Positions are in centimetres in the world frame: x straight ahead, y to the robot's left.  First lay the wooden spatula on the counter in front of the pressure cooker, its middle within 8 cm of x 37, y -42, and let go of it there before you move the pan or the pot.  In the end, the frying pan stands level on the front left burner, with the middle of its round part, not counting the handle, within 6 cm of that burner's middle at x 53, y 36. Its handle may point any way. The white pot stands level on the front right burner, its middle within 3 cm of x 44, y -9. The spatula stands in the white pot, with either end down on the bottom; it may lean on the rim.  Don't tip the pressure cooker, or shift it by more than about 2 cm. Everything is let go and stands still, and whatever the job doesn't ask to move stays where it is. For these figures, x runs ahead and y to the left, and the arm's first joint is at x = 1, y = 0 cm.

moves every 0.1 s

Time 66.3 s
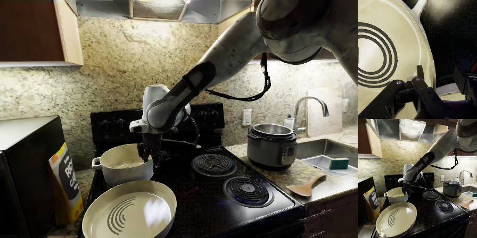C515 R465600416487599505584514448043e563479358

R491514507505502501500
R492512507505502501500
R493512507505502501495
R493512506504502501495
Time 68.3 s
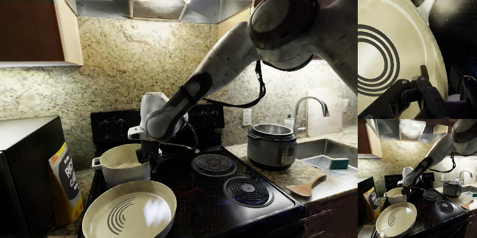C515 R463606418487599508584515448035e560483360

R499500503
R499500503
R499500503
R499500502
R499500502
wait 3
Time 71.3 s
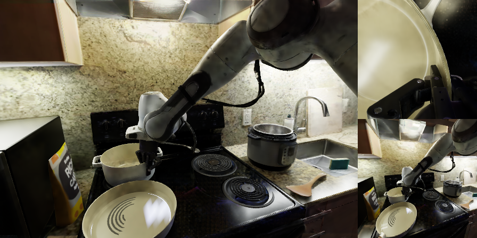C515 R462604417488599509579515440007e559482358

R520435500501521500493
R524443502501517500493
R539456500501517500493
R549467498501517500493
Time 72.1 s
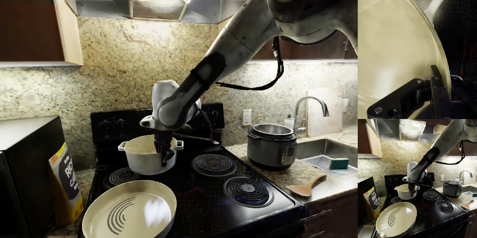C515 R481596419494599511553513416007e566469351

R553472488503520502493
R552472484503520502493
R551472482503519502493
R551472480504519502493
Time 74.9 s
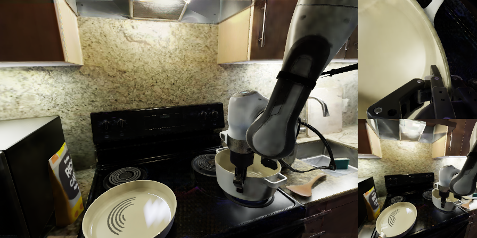C515 R550604384507599512454514412007e584448320

R503502503503501499493
R503498505503500499493
R504497503
R504498501
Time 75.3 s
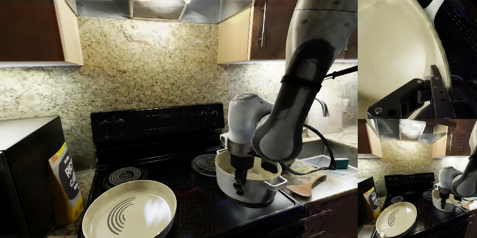C515 R550605383508599513454515413007e584449322

R505499499
R505501497
R506501496
R505500496
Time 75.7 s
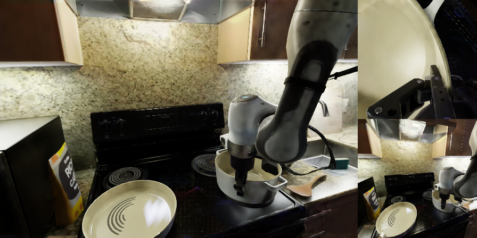C515 R550606383508599514454516413007e584449322

R506500497
R506500497
R506500497
R506500497
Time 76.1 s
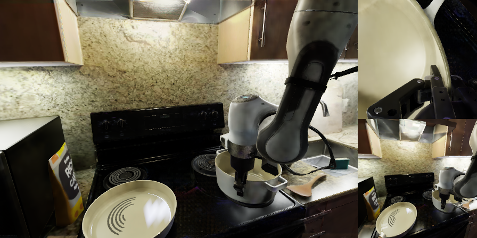C515 R550606383508599514454516413007e584449322

R506500497
R506500497
R506500497
R506500497
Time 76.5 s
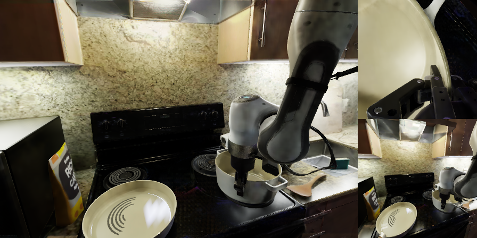C515 R550606383507599515454516413007e584449322

R505500497
R505500496
R504500496
R504500496
R504500497
R503500497
R503500497
R503500497
R503500497
R503500497
R503500497
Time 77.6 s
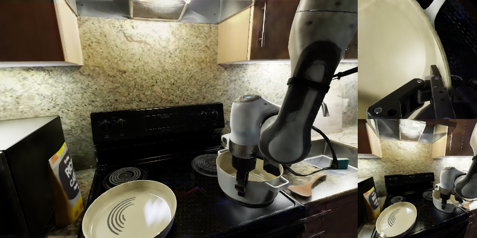C515 R551606383507599515453516413007e584449322

R502500498
R502500498
hold
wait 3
R501500500500500499539
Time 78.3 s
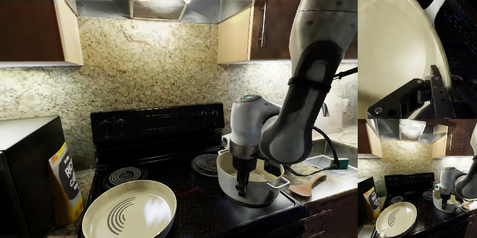C515 R552606382507599515453516413007e584449322

R501500500500500499539
R500500500500500499537
R498498503500500500527
R497497505501500500518
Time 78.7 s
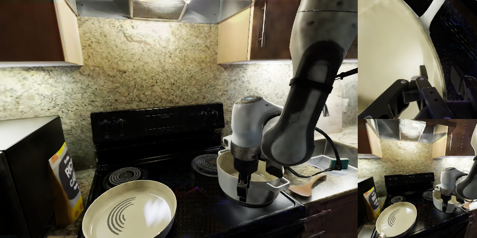C515 R552607381508599514454516413041e584449322

R497497506501500500508
R497496506
R497496507
R497496507
R497496507
R497496507
R497496507
R497497506
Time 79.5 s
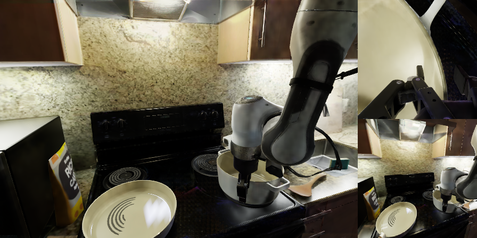C515 R552606381508599514454516413046e584449321

R497498505
R497499504
R497499504
R497500503
R497500503
R497500503
R497500503
R497500503
R497500503
R497500503
R497500503
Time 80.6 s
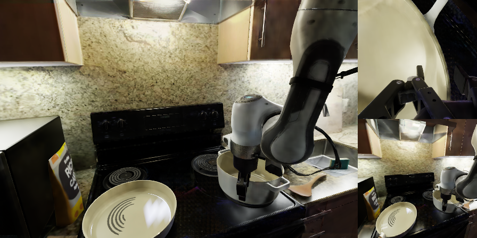C515 R552606382508599515454517413046e584449321

R497501502
R497501500
R497502499
R498502499
R498502499
R497502499
R497502499
R497502499
R497502499
R496489497
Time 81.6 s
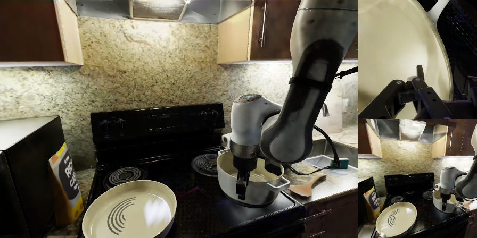C515 R552605383508599515453517413046e584448320

R495475495
R494452491
R496433487
R506423488502501499500
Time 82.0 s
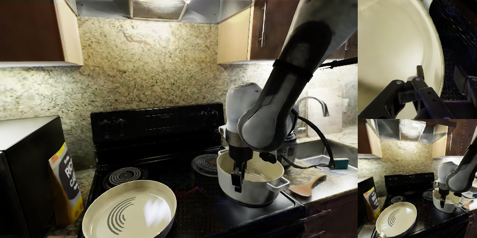C515 R548595382508599511451514414046e585447307

R517419491503505500500
R533440500502512501500
R544462508500518501500
R539484508499515501500
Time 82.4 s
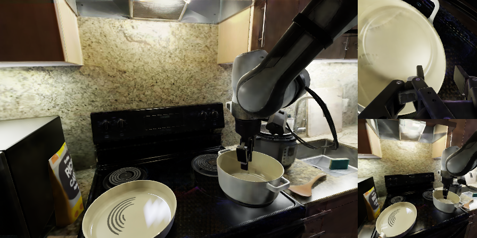C515 R555576383510599512442515420046e592447286

R542498512498518501500
R543503516497520501500
R536504514498518501500
R538503518497520501500
